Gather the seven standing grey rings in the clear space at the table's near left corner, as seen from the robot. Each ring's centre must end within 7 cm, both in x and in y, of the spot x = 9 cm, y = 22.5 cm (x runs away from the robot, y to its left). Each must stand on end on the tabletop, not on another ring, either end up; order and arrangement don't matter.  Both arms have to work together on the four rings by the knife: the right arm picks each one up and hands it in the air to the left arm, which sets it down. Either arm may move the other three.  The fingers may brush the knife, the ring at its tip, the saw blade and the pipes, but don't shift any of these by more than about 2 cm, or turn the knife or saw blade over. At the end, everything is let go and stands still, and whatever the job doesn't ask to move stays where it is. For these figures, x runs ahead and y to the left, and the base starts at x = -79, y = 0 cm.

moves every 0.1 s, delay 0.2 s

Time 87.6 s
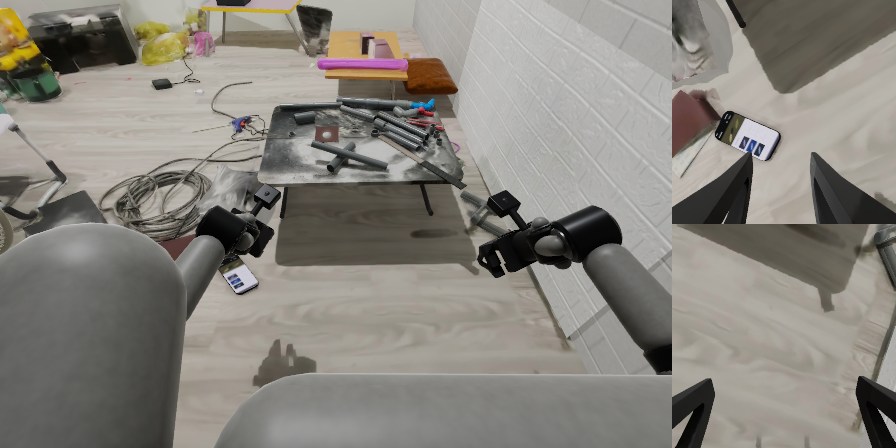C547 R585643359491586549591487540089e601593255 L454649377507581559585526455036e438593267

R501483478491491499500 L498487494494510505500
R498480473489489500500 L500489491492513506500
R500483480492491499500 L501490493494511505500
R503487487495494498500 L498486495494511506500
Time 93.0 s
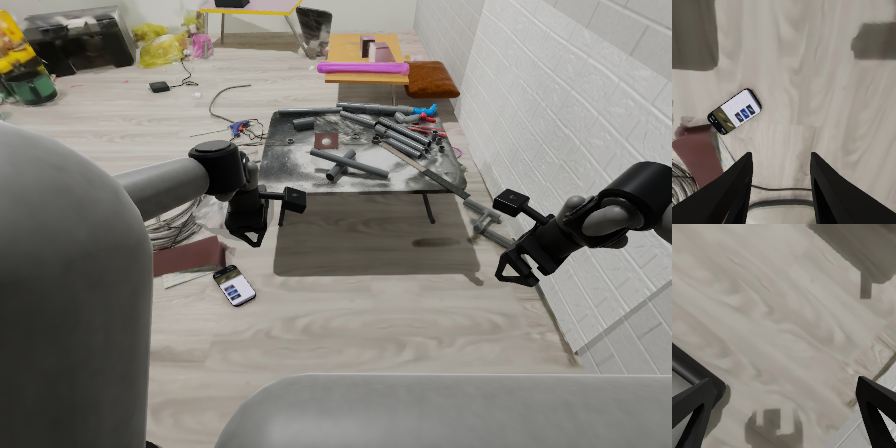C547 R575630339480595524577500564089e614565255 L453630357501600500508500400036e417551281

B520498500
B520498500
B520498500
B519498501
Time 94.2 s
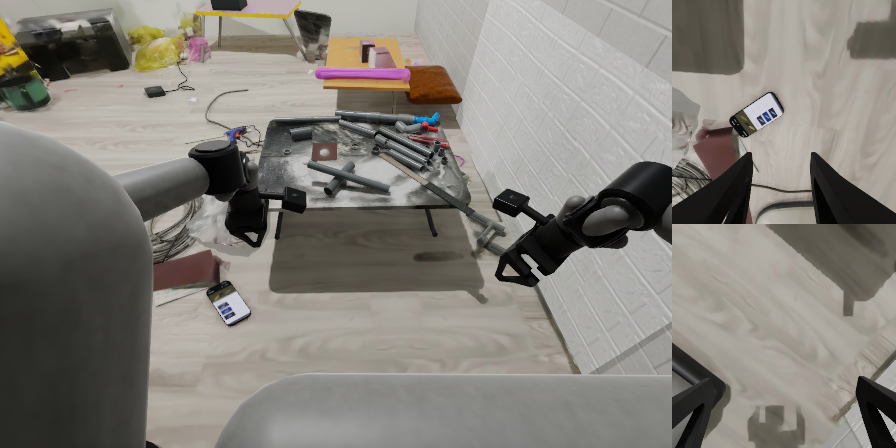C547 R579628343479595524577500564089e617562259 L456628361501600500508500400036e420549285

B519497501
B519497501
B520498500
B520498500
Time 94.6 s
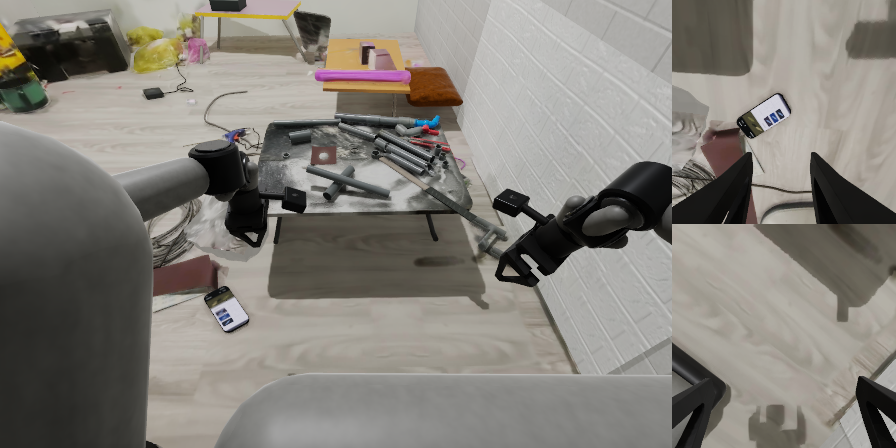C547 R582628338479595524577500564089e621562254 L460628355501600500508500400036e424549279

B520498500
B519498500
B519497500
B519497501
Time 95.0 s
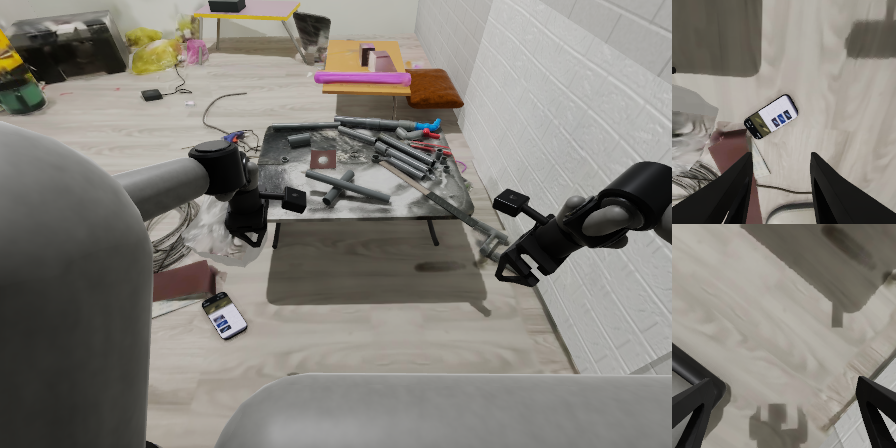C547 R579631342479595524577500564089e618566258 L457632359501600500508500400036e421552283

B519497501
B519498500
B519498500
B519498501
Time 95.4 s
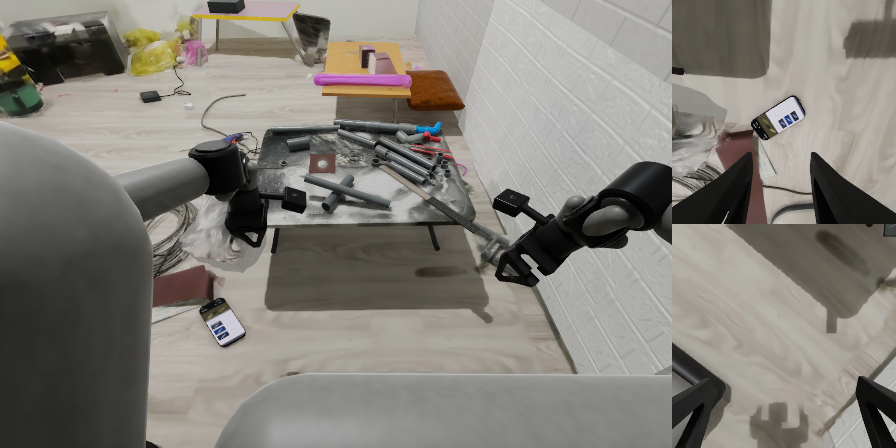C548 R576632342479595524576500564089e615567258 L454633359501600500508500400036e418553283

B519498500
B519497500
B519497500
B520497500
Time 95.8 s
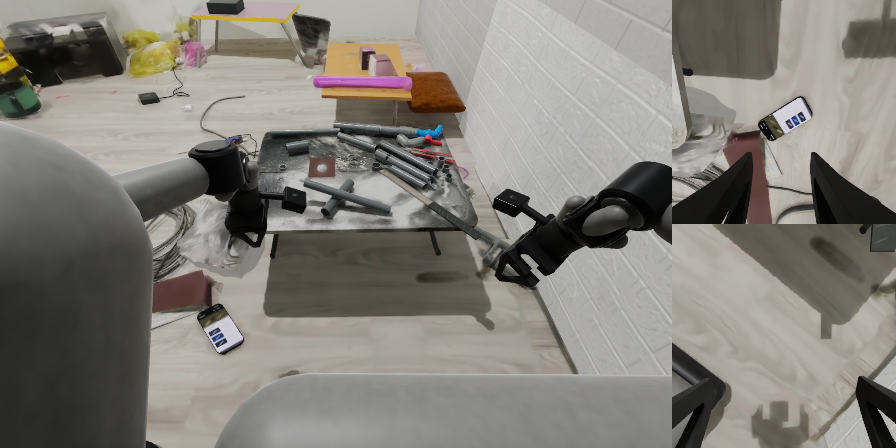C547 R573628343479595524576500565089e613563259 L451628359501600500509500400036e415549283

B520498501
B520498501
B519498501
B519497500
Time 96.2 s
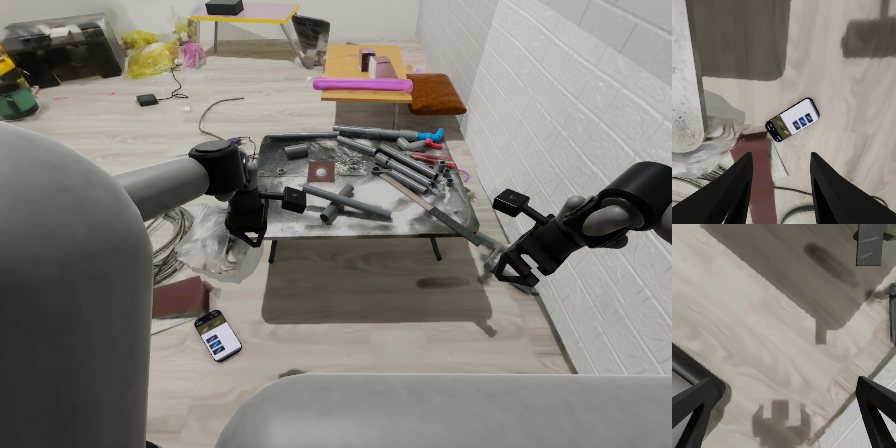C547 R579624344479595524577500564089e618559260 L457625362501600500508500400036e421545286

B519497500
B519497500
B519498500
B519498501
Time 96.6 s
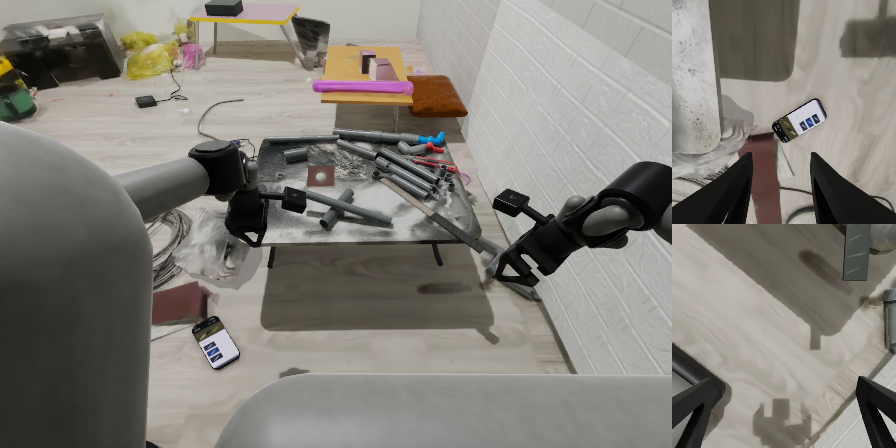C547 R580630343480595524577500564089e618565258 L457630360501600500508500400036e421551285

B519498501
B519498500
B519497500
B519497501
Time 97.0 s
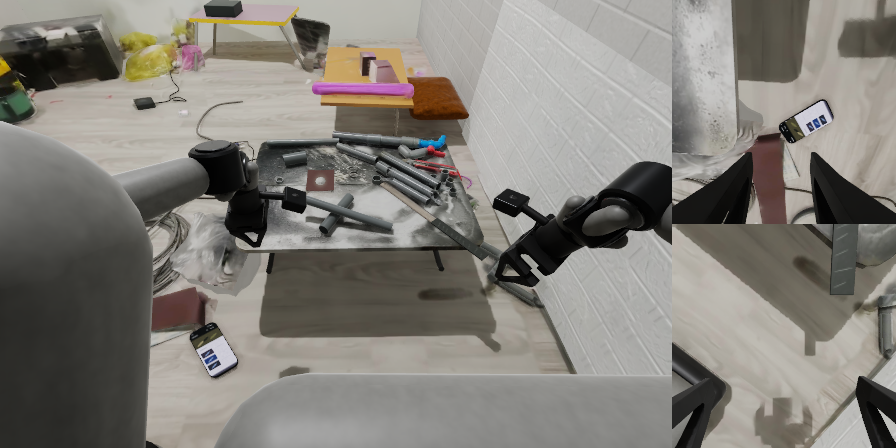C548 R581630344479595524576500564089e620564260 L459630361501600500509500400036e423551285

B520497501
B520498500
B520498500
B519498500
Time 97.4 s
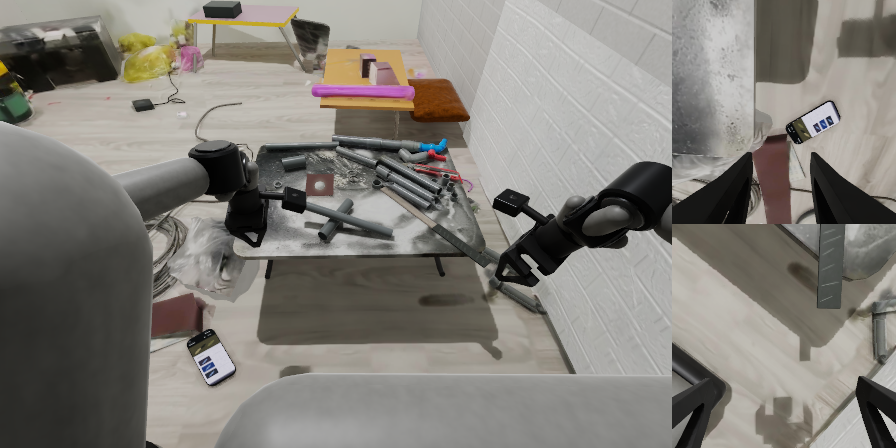C547 R580629342480595524577500564089e618564258 L457630360501600500508500400036e421550284

B519498500
B519497501
B519497501
B519497500
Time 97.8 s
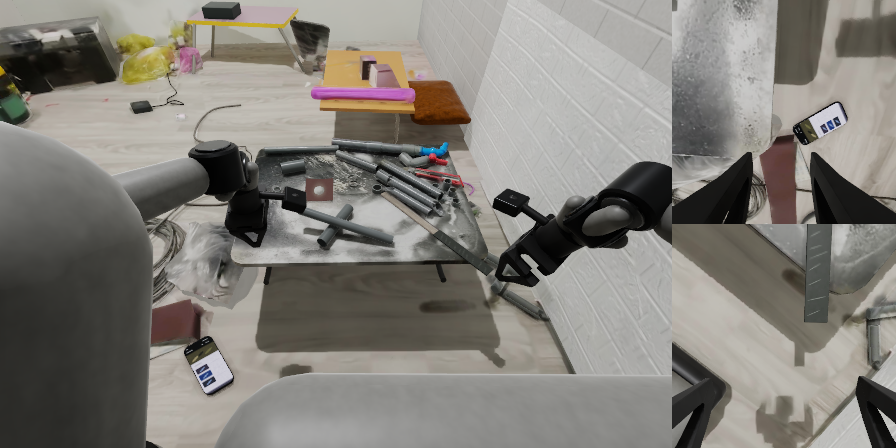C547 R580628343479595524576500565089e620563259 L458628359501600500509500400036e422549282

B519498500
B519498501
B519498501
B519498500
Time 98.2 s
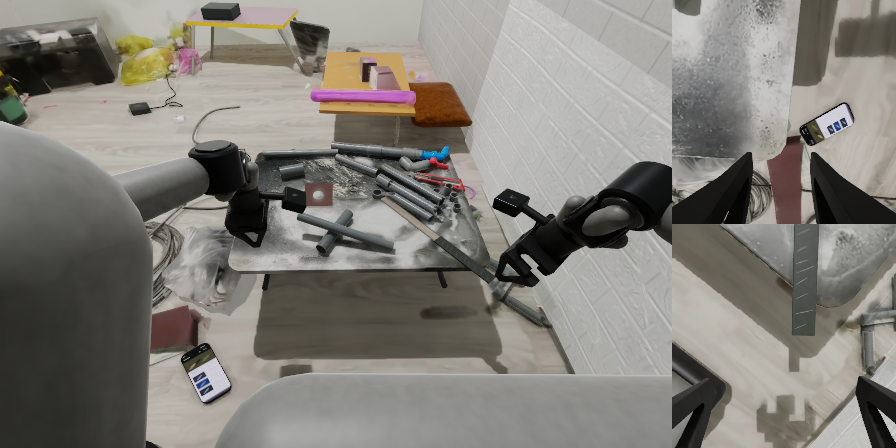C547 R579629344479595524576500565089e619563260 L457629360501600500509500400036e421549284

B519497500
B519497500
B520497500
B520498501
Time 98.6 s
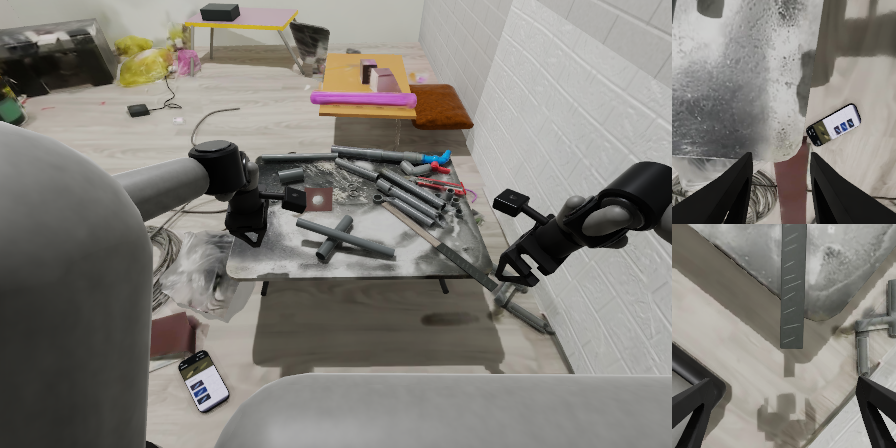C547 R580628345479595524576500564089e619562261 L457628361501600500509500400036e422549285

B520498501
B519498500
B519498500
B519497500
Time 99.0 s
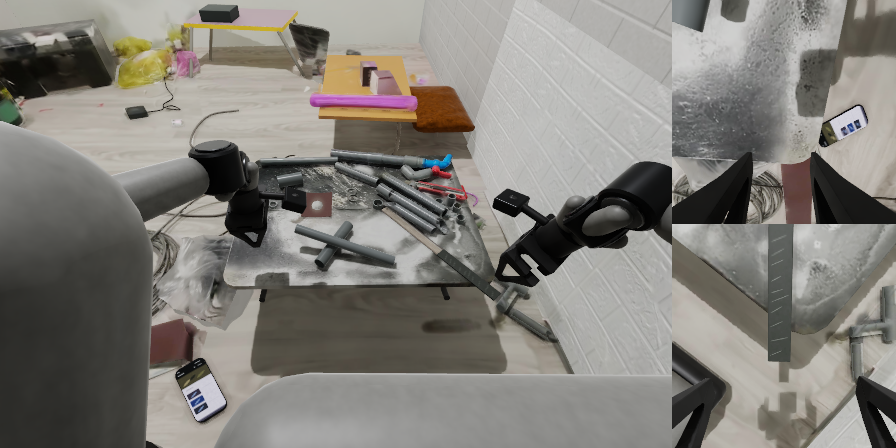C547 R580628343480595524577500564089e619563259 L458629361501600500507500400036e422549286

B519497501
B519497501
B519498500
B519498500
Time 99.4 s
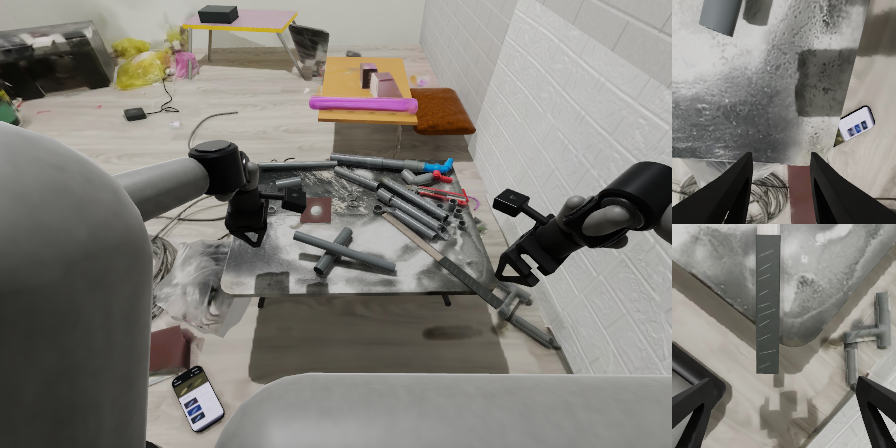C547 R577629343480595524577500563089e615563259 L454629361501600500507500400036e418550286

B519498501
B519498500
B519497500
B519497500
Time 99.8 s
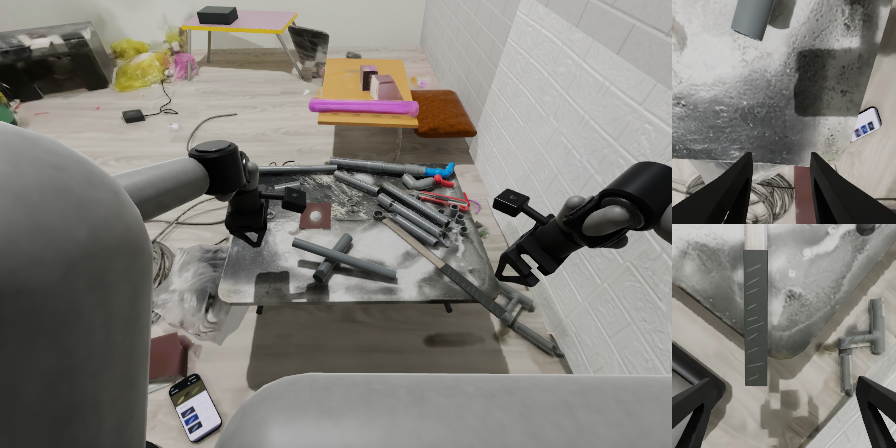C547 R580629343479595524577500564089e619564259 L458629360501600500508500400036e422550284

B519497501
B520498501
B520498501
B520498500
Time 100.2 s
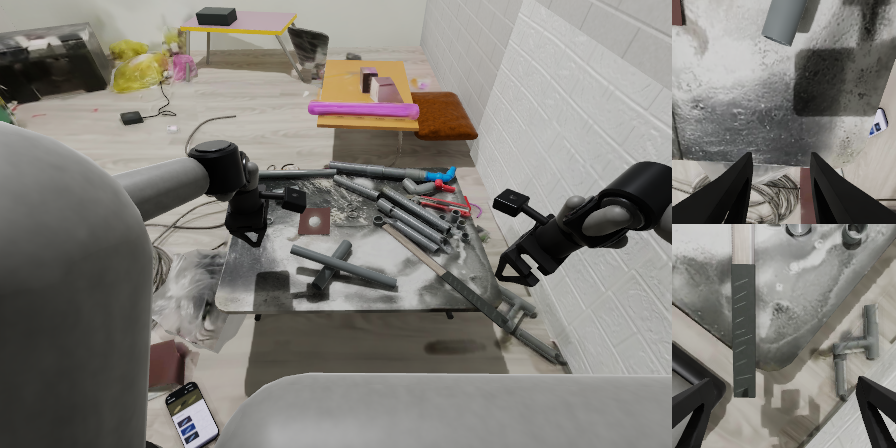C548 R582629342480595524577500564089e620564257 L459629359501600500508500400036e423550283

B519498500
B519497501
B519497501
B519497500
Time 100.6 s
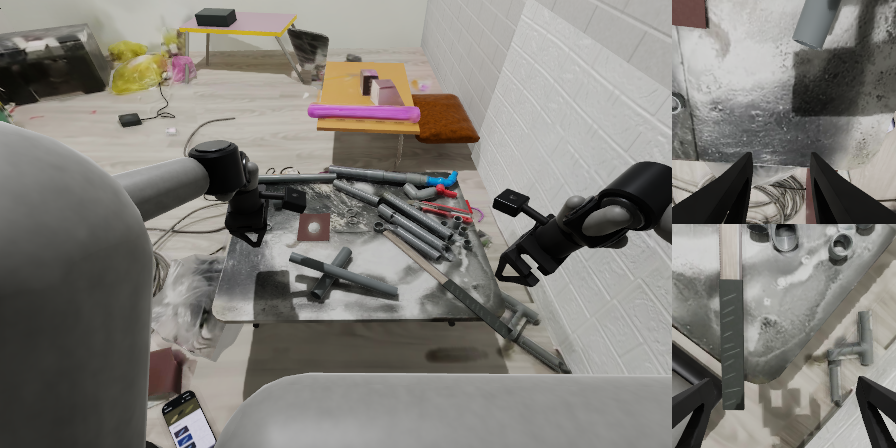C547 R579629341479595524576500565089e619563257 L457629358501600500509500400036e421550281

B519498500
B519498500
B519498500
B519498501
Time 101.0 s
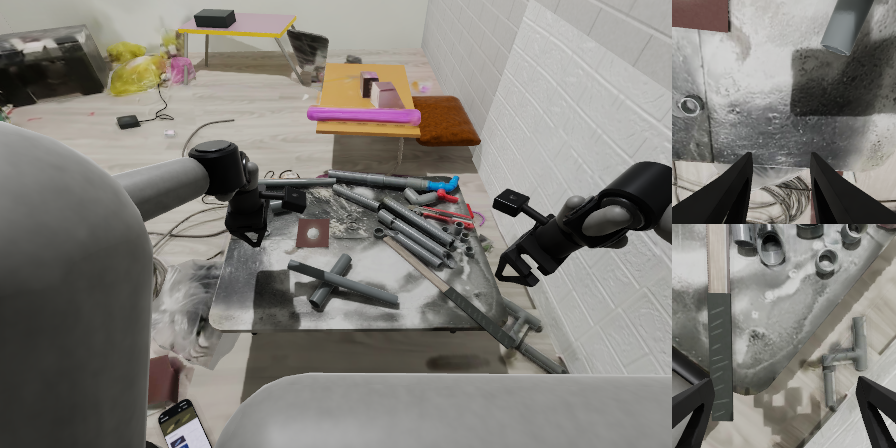C547 R581630346480595524577500564089e620564262 L459630364501600500508500400036e423550288

B519497501
B519497500
B520497500
B520498501
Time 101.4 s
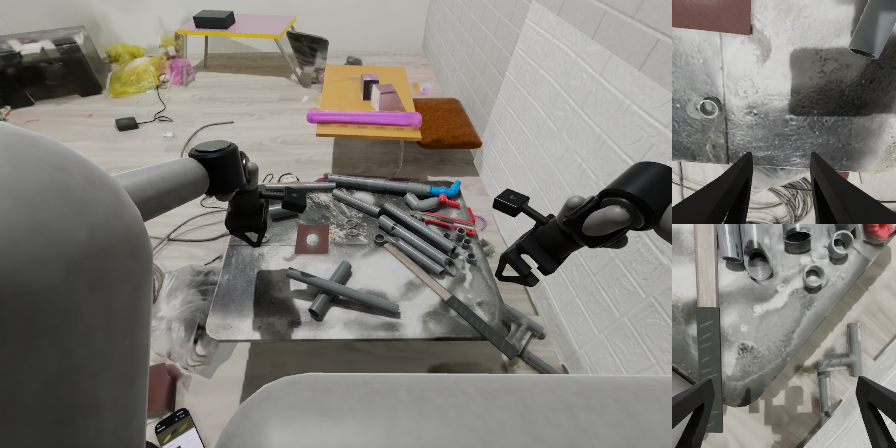C548 R581631340480595524577500563089e619565255 L459631359501600500507500400036e422552283

B520498501
B519498500
B519498500
B519497500
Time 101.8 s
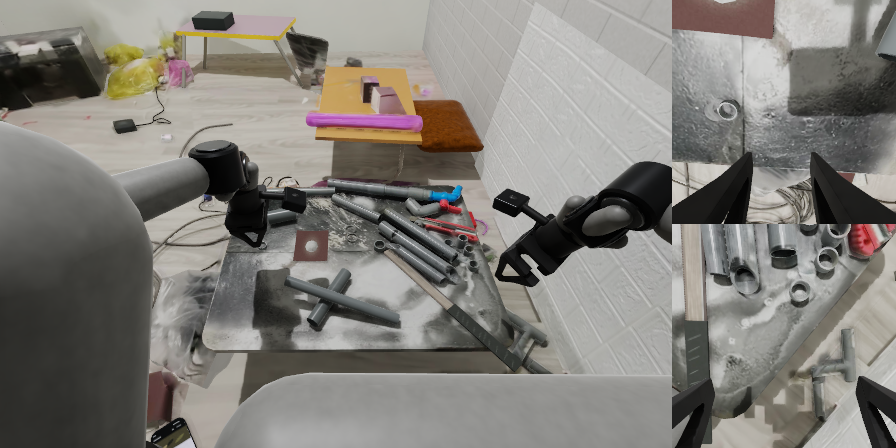C547 R578629338480595524577500563089e616564254 L456630357501600500507500400036e419550281

B519497500
B519497501
B519498501
B519498500
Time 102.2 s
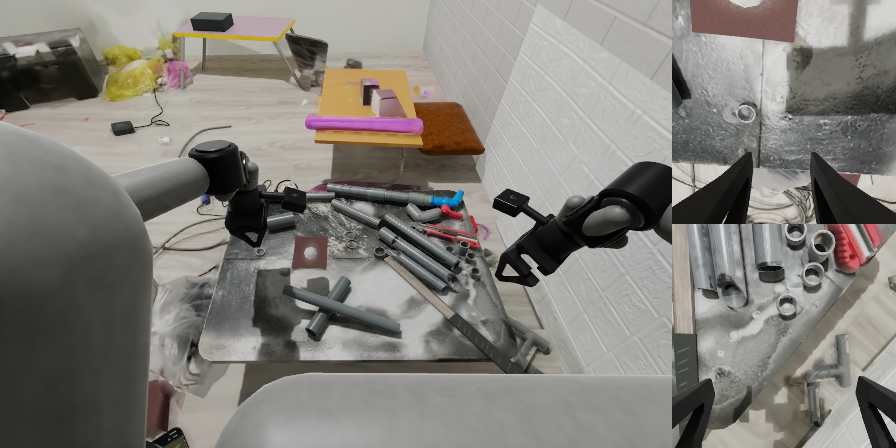C547 R579628342480595524577500564089e617563258 L457628360501600500507500400036e420549285

B519498500
B519498501
B519497501
B520497500
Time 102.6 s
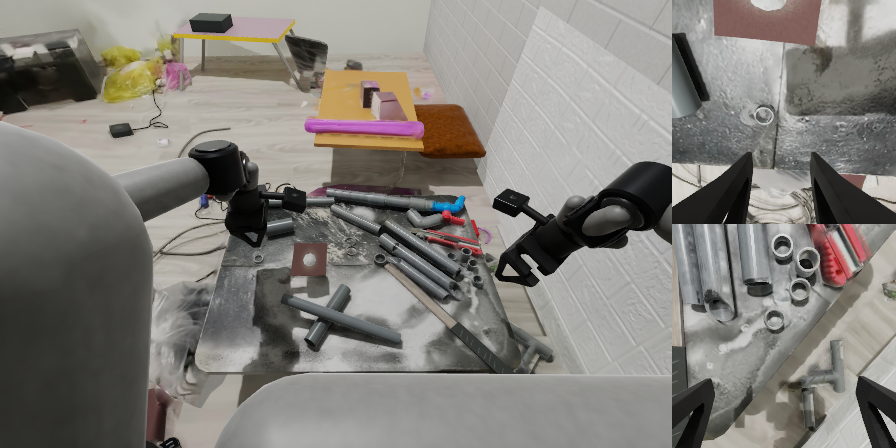C547 R580630343479595524577500564089e619564259 L458630359501600500508500400036e422550283

B520497500
B520498500
B514498500
B509498500
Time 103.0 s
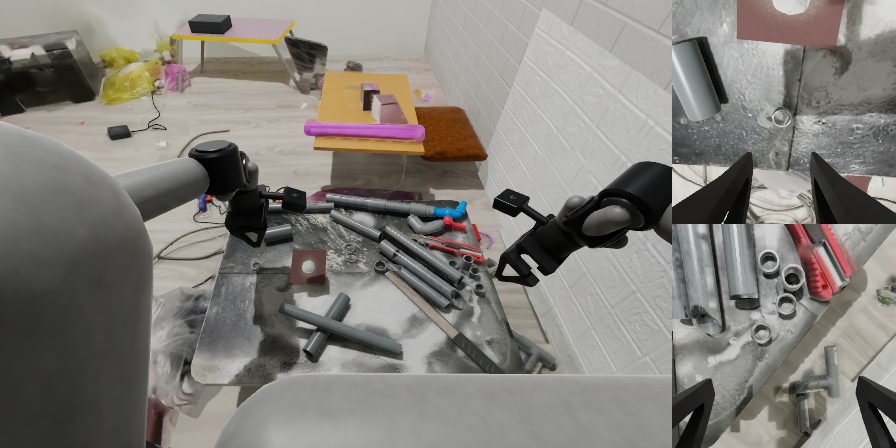C547 R581629342480595524577500563089e619564257 L459629360501600500507500400036e422550284

hold
hold
hold
hold
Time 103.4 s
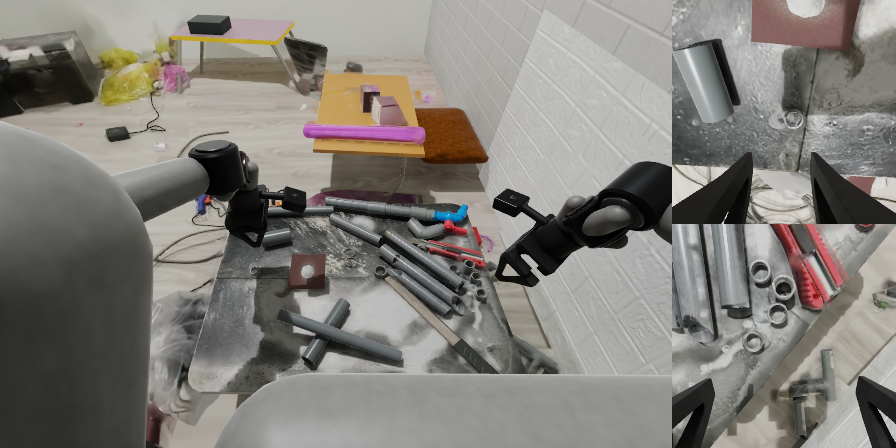C547 R581631341480595524577500564089e619565256 L458631358501600500508500400036e422551283

R496500499500500500460 L498501498
R492501498499500500460 L496502496
R485508495499500500460 L491510493500499500500
R476514493499499501475 L487517490
R480518495500499501491e494508504 L490526489
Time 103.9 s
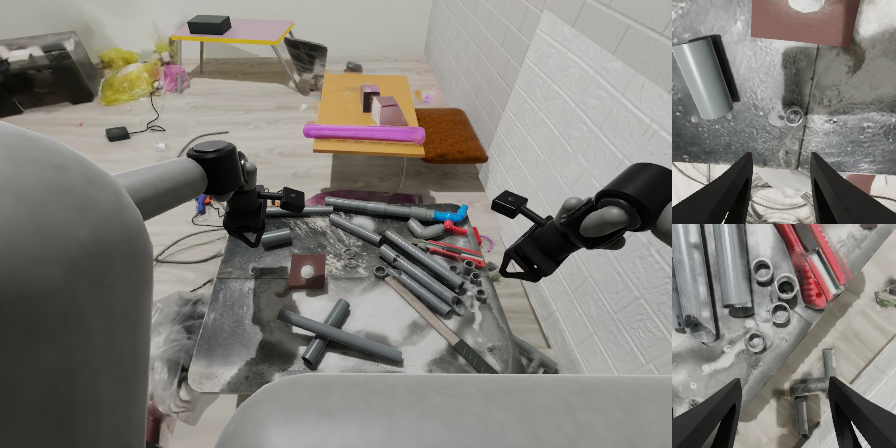C547 R579632340480595523577501563047e618566257 L457631358500600500508500400036e422551282

R486518497e496503504 L494526492499499500500
R494512502 L497520496
R499510502 L499517499
R497510502 L502515500
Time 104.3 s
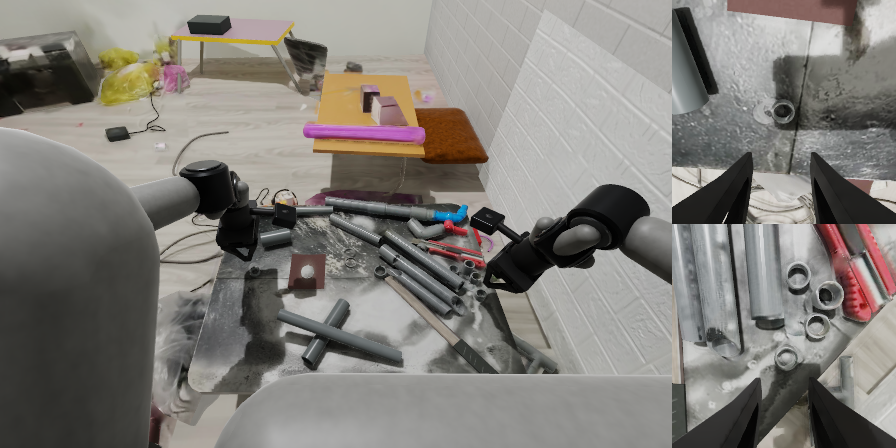C547 R572639337479595522576502565029e616570257 L453638355500600500509500400036e420553280

R500510501 L501514500
R499509501e500498503 L502511500
R499506501e500496504 L501508501
R501505501 L501508501
